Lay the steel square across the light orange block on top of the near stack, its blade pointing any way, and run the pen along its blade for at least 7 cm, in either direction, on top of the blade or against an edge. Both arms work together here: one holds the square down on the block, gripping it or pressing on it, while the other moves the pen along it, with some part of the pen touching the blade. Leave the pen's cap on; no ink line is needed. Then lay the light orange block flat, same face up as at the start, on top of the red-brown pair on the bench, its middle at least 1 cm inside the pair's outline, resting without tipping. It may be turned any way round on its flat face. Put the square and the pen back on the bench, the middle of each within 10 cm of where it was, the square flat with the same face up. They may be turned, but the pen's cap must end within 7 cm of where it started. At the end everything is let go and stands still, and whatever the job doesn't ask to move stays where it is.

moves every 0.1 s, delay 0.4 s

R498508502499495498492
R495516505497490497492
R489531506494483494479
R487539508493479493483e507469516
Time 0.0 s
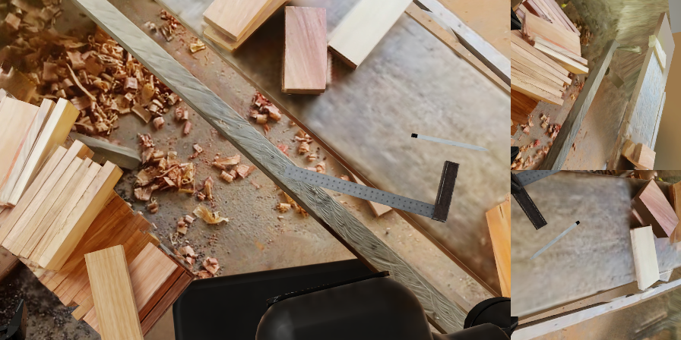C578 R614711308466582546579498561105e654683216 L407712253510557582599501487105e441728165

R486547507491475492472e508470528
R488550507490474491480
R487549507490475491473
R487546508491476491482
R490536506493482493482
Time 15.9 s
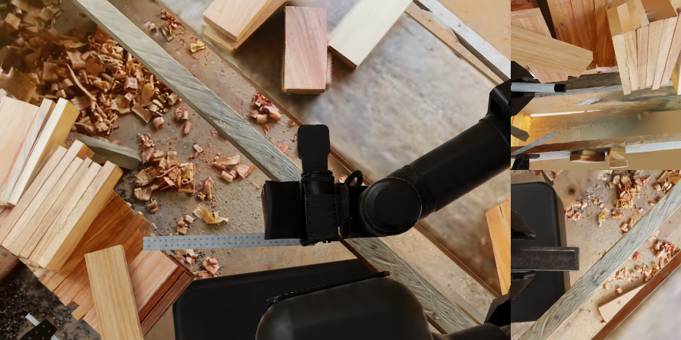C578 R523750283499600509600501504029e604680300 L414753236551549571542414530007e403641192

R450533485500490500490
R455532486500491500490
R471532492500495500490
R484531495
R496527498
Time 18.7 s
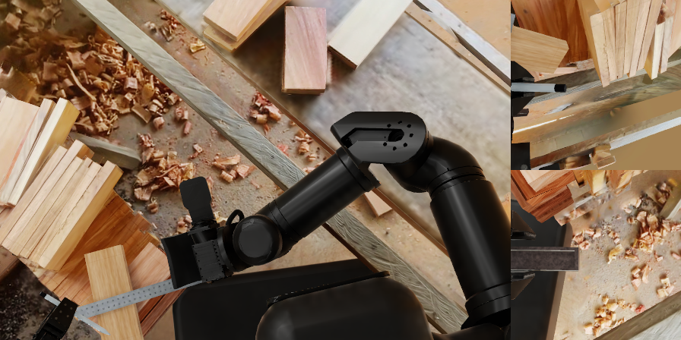C578 R483782271497600508596500529029e560696297 L422757248530543585557420520007e401651187

L509521505
L499516502
L496511500
L491508499
L490507499
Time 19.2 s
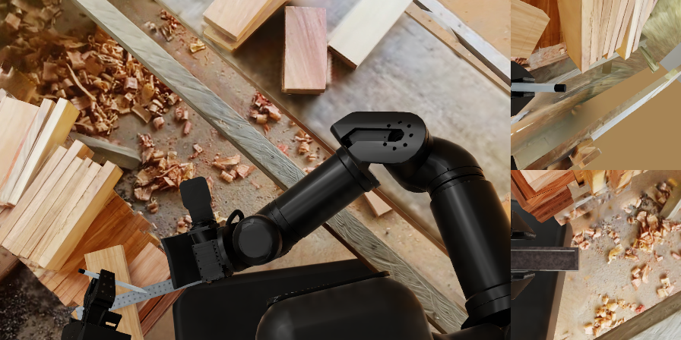C578 R483782271497600508596500529029e560696297 L435764259511527596568428513007e400681182

L481506496
L472505494
L468504492
L469504492
L470505491
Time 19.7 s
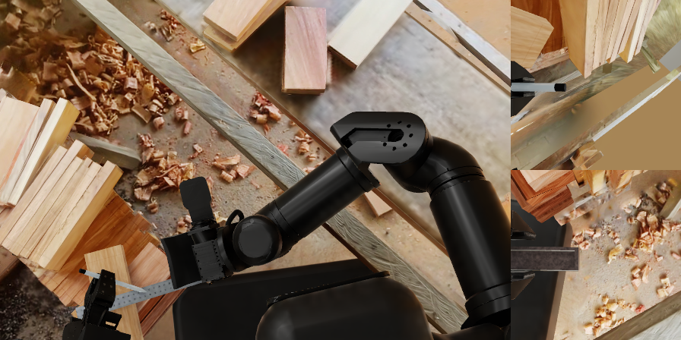C578 R483782271497600508596500529029e560696297 L434767259512526596568428511007e401685181

L469505491
L469504491
L468504491
L469503492
L469503493
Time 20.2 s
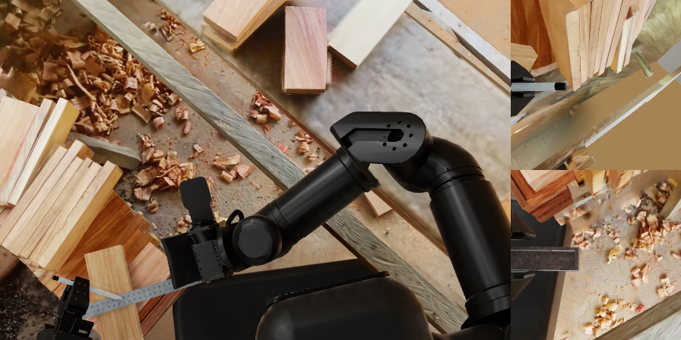C578 R483782271497600508596500529029e560696297 L420768256512525596568427511008e400679182

L479503495
L489503497
L494503498
L494503498
L495503498
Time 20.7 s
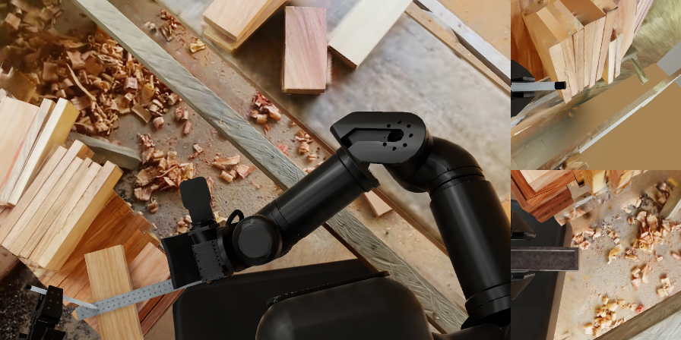C578 R483782271497600508596500529029e560696297 L409768252512526596568427511008e399675183

L495503499
L495502499
L495502498
L495502498
L495502499
L495502499
L495502498
L495502498
L494490498496502500492
L493479498493504499492
L499460503489509497493
L509447508486512494493
R501488500 L524447521485514495493
R502476501e507494504 L539456530485514494493
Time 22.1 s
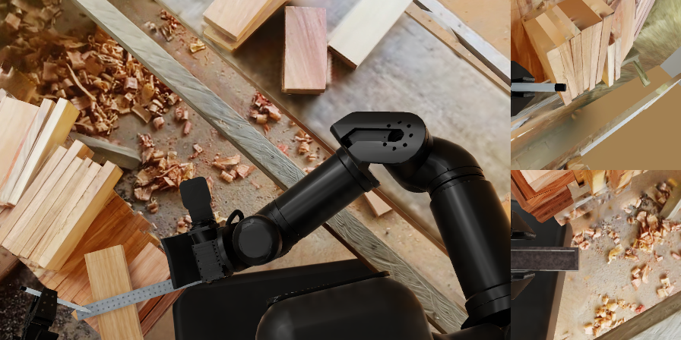C578 R483782271497600508596501529029e560696297 L407767251513528595568428512008e399672183

R514463506500503500490e521487510 L550464535486514493493
R528457510500506501490 L552470537487514494493
R544459514501508501490 L555473538487515495493
R552463516501510501490 L554473537487515495493
R556466516500510501490e554463508 L556474536487514495493
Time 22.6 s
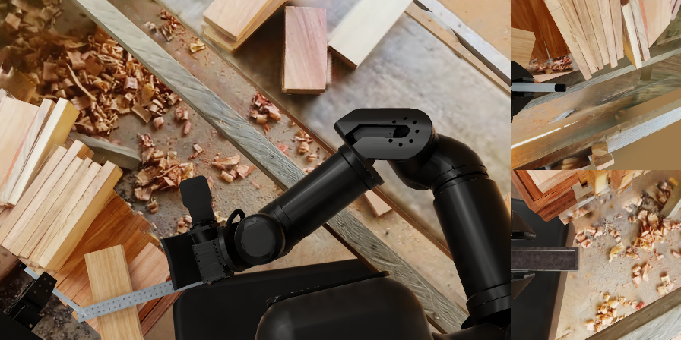C578 R484778270498600508596500529029e561695298 L414747257534549580564425518007e404637193

R556466516500510501490e555458504 L556477535486514495493
R559468518502510500490 L558480532486515495493
R560471517502510500490 L559483531487515495493
R562475514501511500490 L561486529492510497493
R562477514500511500490e570473468 L562489527497505499493e510503530
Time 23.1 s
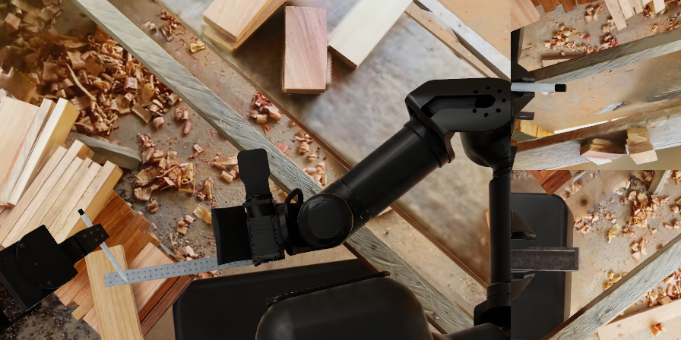C578 R508759278499600507599500513029e587683303 L442733277558562552559423525007e412623207

R564482513500511500490e570476457 L564492522499503499493e507505524
R565483515501511500490 L566493520
R566489512501511500490 L567496517
R566492512501512500490 L567499515e471554514
R567496510501512500490 L569499514e462578515
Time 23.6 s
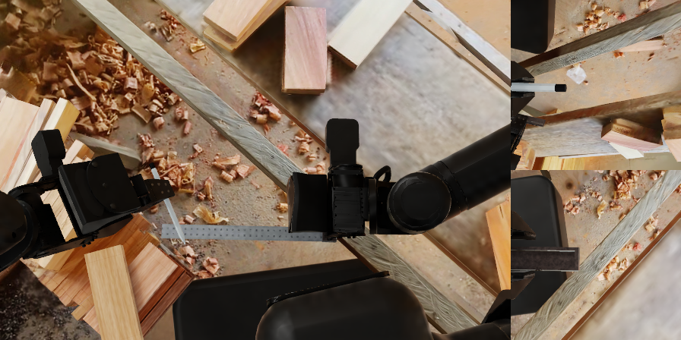C578 R538746286500600508600500496029e620670294 L471726293569565533559424528007e416625226

R567497511501512500490 L570495515501500497493
R558503509500511500490 L572495514501501497493
R548507509501510500490 L571497513e519550542
R533517506501505500490 L569501514e530543544
R524526502 L568503516
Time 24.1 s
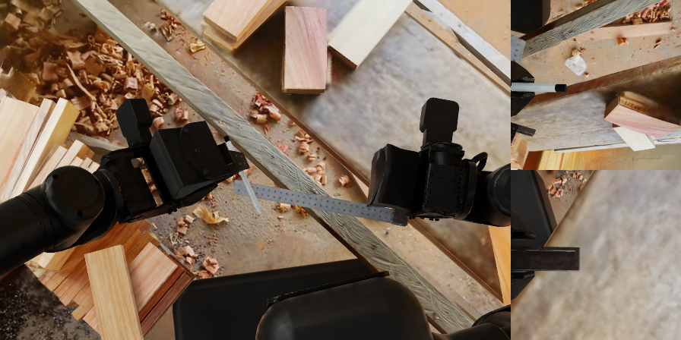C578 R571742292502600508598500479029e650669262 L502726304568566532560425528007e411643237

R514525498 L565511517
R509520497 L562518519e549534535
R505514498 L556524518e547541528
R503511499 L553525518
R502507500 L541520515
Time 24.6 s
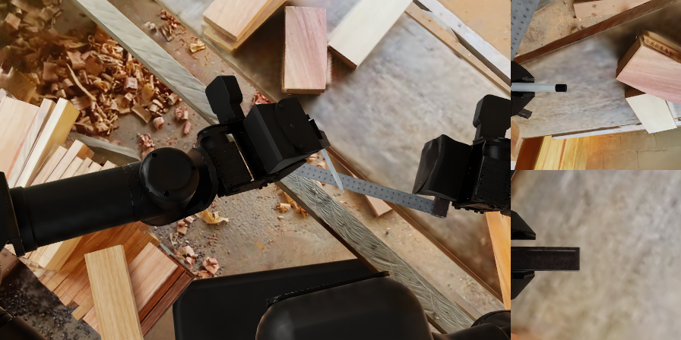C578 R588748295502600509596501471029e656673242 L535728313569564532558423527007e423664258

R501503500 L531515513e529528507
L515507508e513522501
L507502501
L502498500
L502498499
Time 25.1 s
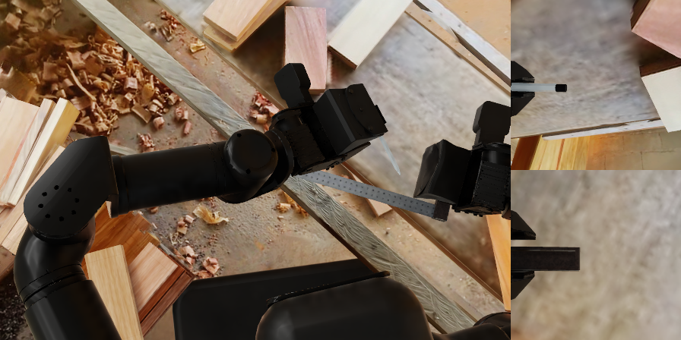C578 R590754295502600509596500470029e656673242 L560739322569564532559423526007e444677271

L502499498
L502499499
L501499499
hold
R501501500500501500514
R501501500500501500514
R500500500500500500513
